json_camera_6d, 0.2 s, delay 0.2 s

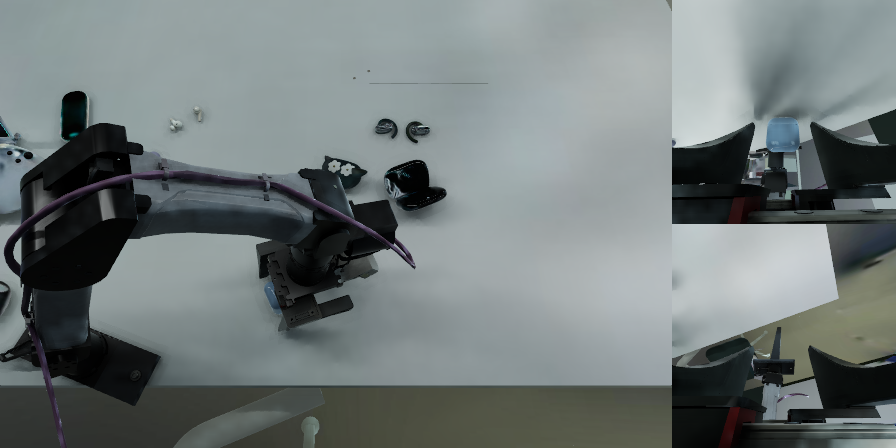R 513 88 400, 17 0 99, 94 30 -16, 87. L -90 114 713, -18 50 85, 38 83 -40, 87. Camera 706, -1 -45 -89
{"right": {"position": [0.513, 0.088, 0.400], "rotation": [0.295, -0.954, -0.050, 0.941, 0.299, -0.161], "gripper": 0.087}, "left": {"position": [-0.090, 0.114, 0.713], "rotation": [0.907, -0.248, 0.341, 0.380, 0.832, -0.404], "gripper": 0.087}}

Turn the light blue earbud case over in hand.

{"right": {"position": [0.513, 0.088, 0.400], "rotation": [0.295, -0.954, -0.051, 0.941, 0.299, -0.161], "gripper": 0.087}, "left": {"position": [-0.081, 0.111, 0.708], "rotation": [0.899, -0.280, 0.336, 0.407, 0.818, -0.407], "gripper": 0.087}}
